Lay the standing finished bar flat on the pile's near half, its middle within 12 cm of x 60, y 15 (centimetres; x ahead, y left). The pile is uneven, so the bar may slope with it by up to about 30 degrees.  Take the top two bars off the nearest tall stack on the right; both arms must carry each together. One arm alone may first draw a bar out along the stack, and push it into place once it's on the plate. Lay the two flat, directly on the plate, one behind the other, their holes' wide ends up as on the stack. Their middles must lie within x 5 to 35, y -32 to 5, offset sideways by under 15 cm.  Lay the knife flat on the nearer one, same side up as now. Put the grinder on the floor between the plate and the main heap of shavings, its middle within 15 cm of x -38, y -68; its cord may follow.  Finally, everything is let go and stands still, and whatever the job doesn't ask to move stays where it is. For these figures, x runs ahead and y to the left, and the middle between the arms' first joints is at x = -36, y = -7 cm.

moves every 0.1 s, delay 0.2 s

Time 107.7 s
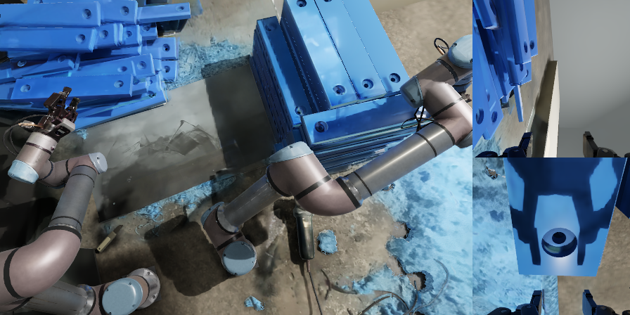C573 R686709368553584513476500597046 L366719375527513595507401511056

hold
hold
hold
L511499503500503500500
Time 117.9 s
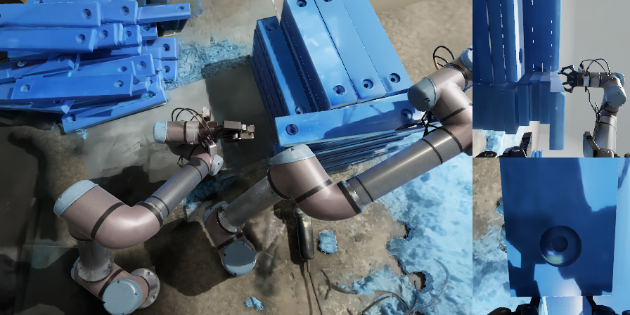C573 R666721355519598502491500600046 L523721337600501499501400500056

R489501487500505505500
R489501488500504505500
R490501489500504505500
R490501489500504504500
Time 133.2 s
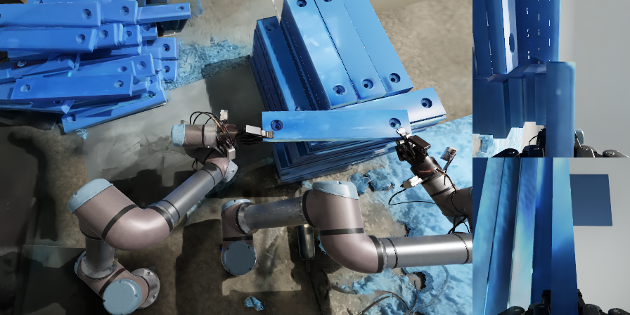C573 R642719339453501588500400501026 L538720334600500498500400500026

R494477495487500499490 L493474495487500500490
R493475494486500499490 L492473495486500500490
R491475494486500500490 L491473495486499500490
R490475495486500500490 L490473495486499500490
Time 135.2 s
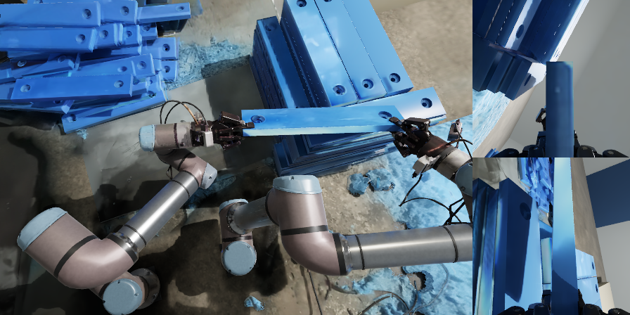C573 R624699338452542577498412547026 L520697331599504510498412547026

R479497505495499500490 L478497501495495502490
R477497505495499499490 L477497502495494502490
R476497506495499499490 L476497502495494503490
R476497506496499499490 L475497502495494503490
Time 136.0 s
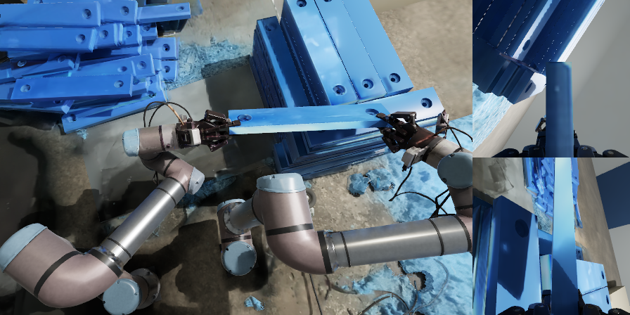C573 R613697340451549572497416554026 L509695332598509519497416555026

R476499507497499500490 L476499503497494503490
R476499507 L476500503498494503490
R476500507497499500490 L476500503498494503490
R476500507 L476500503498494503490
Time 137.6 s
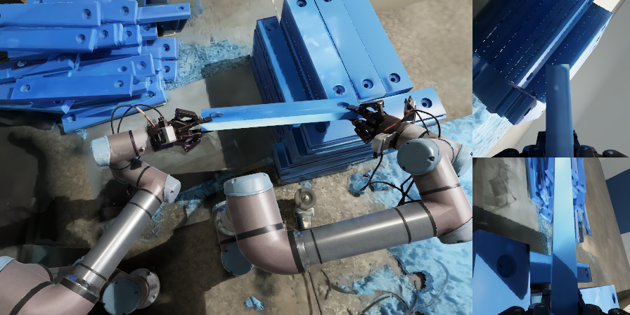C573 R592697346448554567494420560026 L488695335592520535494420560026

R482500507 L481501503499496503490
R481501507 L481502503499496503490
R479501507 L479502503499495503490
R478502508 L478502503499495503490
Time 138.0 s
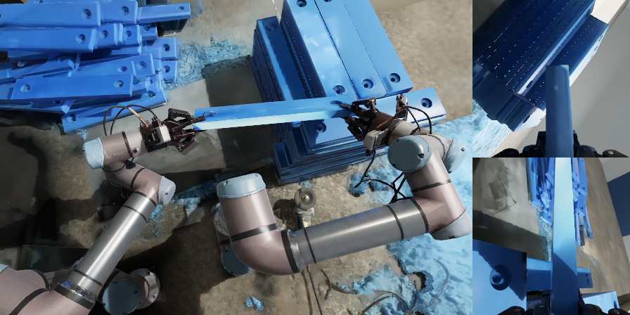C573 R587697348448554566494421561026 L483695336590523538494421561026

R477502508499499500490 L477502503499494503490
R477502509 L477503503499494503490
R476502509 L476503503500494503490
R476501509500498500490 L476503504500494503490
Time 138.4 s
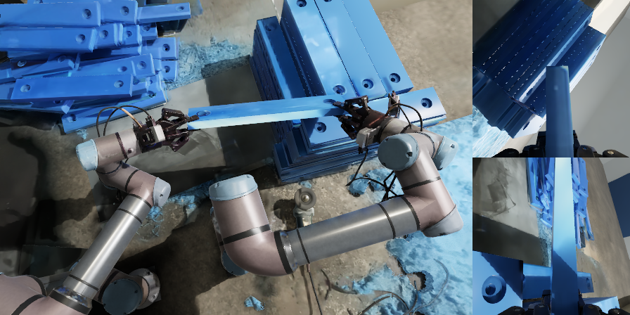C573 R582697349447555565493421561026 L478695336587525542493421561026

R482501507 L482502503500496503490
R482501507 L482502503500496503490
R481502507 L481503503500496503490
R480503507 L480503503499496503490
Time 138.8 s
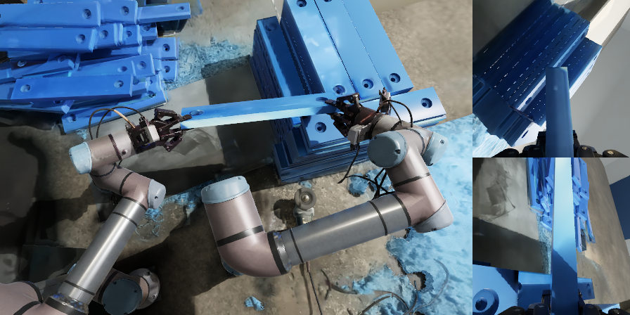C573 R577698351447555564492421561026 L473696337585527546492421561026

R478503508 L478504503499495503490
R477503508500499500490 L477504503499495503490
R477503509 L477504503500495503490
R476503509 L477504503500495503490
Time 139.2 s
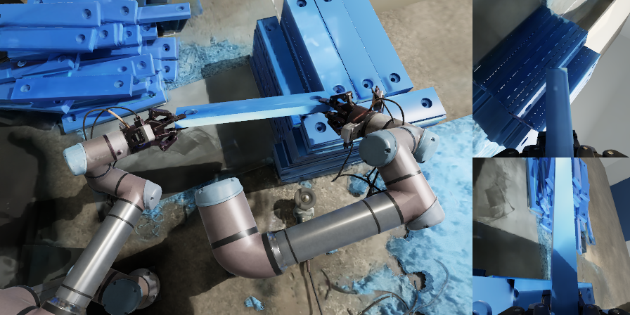C573 R572698353446555564492421561026 L468697338582530549492421561026

R476503509500499500490 L477504503500494503490
R482502507 L482503502500496502490
R482503507 L482504502500496502490
R482504507500499500490 L482505502500496502490
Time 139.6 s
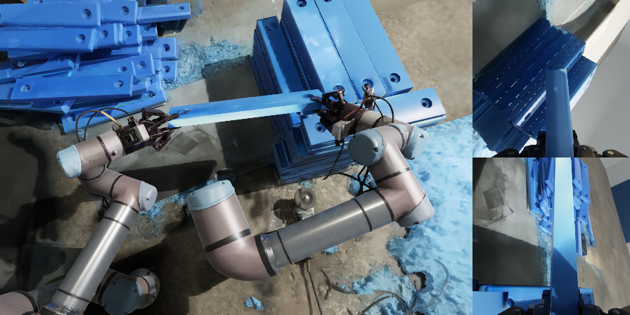C573 R566699355446555563491421561026 L463697339579532552492421561026

R480505507 L480506503500496503490
R478505508500498501490 L479506503500495503490
R477506508 L478506503499495503490
R477506508 L477506503499495503490
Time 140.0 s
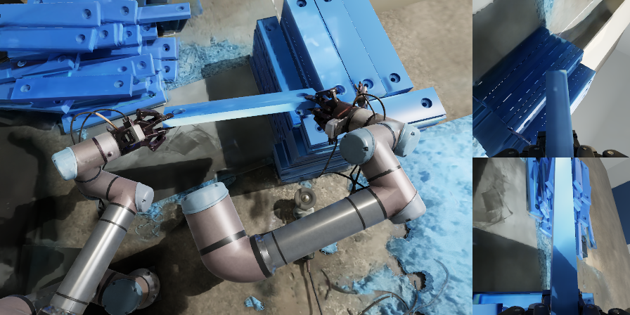C573 R562700356445555563491421561026 L459698340577534555491421561026

R477506508 L477507503499495503490
R477506508 L477507503500495503490
R482504507 L482506503500496502490
R482505507500499500490 L483506503500496502490
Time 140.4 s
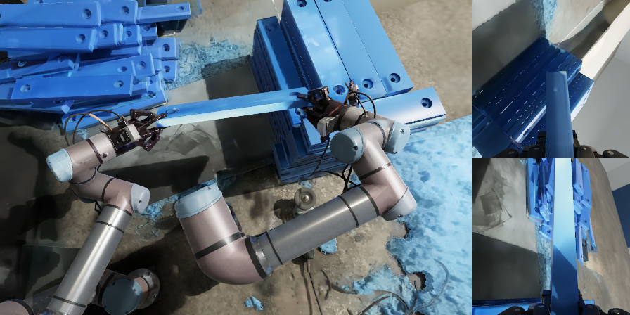C573 R557701358444555562490421561026 L453700341573536558490421561026

R482506507 L482507503500496502490
R480507507 L481508503500496503490
R479508507 L480509503500496503490
R478508507 L479509503500496503490
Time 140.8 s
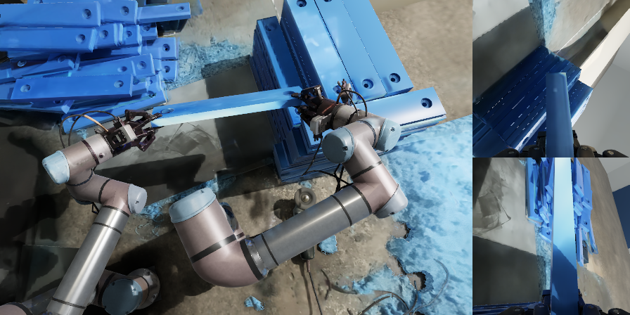C573 R552703360444555562490421561026 L449701341571537560489421561026

R478509508500499500490 L478509503499496503490
R477509508 L478509503499496503490
R477509508 L478509503499496503490
R482506506 L483507502500497502490
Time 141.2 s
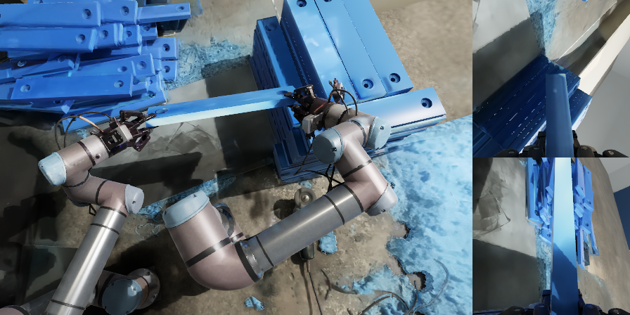C573 R547705361444555561489421561026 L444703342567539563489421561026

R483507506500499500490 L484508502500497502490
R483507506 L483509502500497502490
R481509507500498500490 L482510502500497502490
R479510507 L480510502500496502490
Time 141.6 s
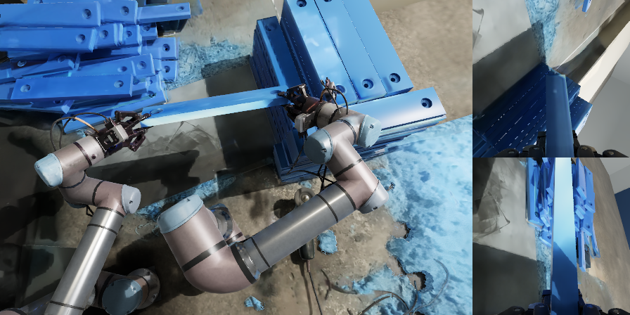C573 R543707363443555561489421561026 L439705343565541564489421561026

R479510507 L480511502500496502490
R478511507 L479511503500496502490
R478511507 L479511503500496502490
R478511507 L479511503500496502490
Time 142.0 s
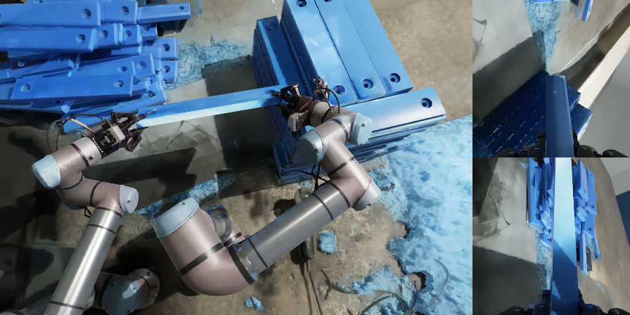C573 R538709364443556560488422561026 L435708344562542566489421561026

R483508506 L484509502500497502490
R483508506500499501490 L484510502500497502490
R483509506 L484511503500497502490
R482510506 L483512503500497502490
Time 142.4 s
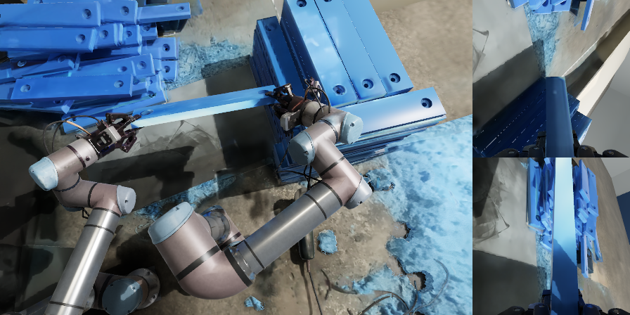C573 R533711366442556560487422561026 L430710344559543568488421560026

R481511507 L482513503499497502490
R480512507501499500490 L481514503499497502490
R479512507 L480514503499497502490
R479513507 L480515503499497502490
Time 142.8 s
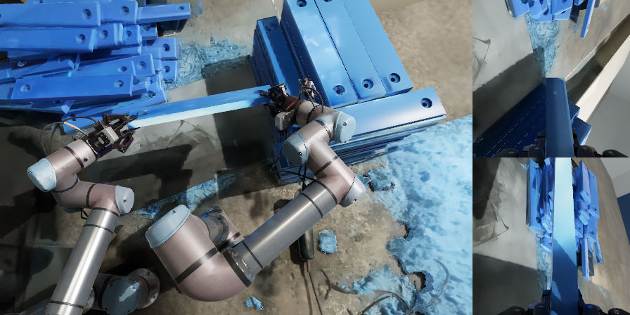C573 R529714367442555559487422561026 L426712345556544570488421560026

R479513507 L480515503500496502490
R484510505 L485512503500497501490
R484510505500499501490 L485512503500497501490
R484510505 L485512503
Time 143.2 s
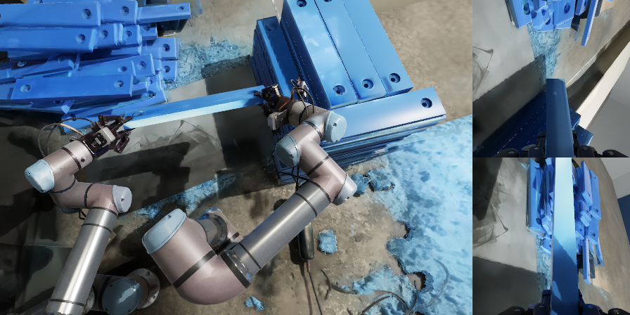C573 R524717368442555559487421560026 L421715346554546571487421560026

R482511506 L483513503500497502490
R481513506 L482514503500497502490
R480513507500499500490 L482515503499497502490
R480514507 L481516503499497502490
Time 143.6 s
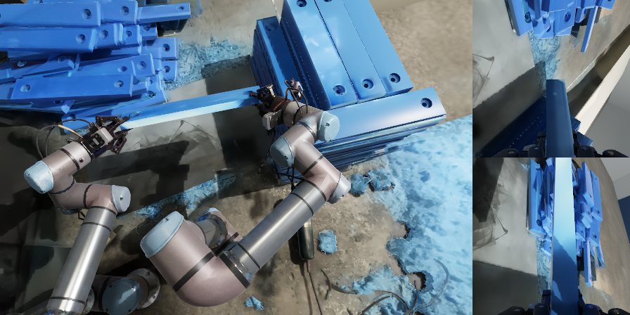C573 R521720370441555559487421560026 L418718346552546572486421560026

R480514507 L481516503499497502490
R480514506 L481516503500497502490
R484511505 L486513502
R485511505500499500490 L486513502
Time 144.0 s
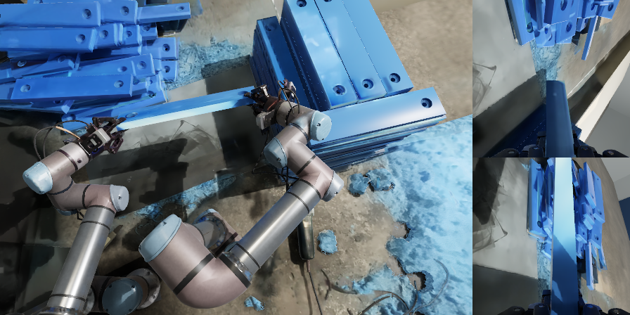C573 R516723371441555558486421560026 L413721347549548573486421560026

R484512505 L486513502500498501490
R483513505 L484515502
R482515505 L483516502499498501490
R481516506 L483516502499497502490
